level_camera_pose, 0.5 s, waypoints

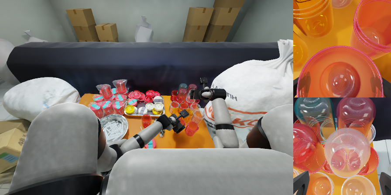R 364 503 544, 3 67 74, 100 1 -5, 85. L 227 632 369, 62 74 27, 40 0 -92, 70. Base. Camera 721, -1 70 72, 100 1 0
R591626386503567574600501495085 L557658342562574527540500408070 B500500500

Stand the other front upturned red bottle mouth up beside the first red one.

R594633391504568573600500494084 L557658342562574527540500408090
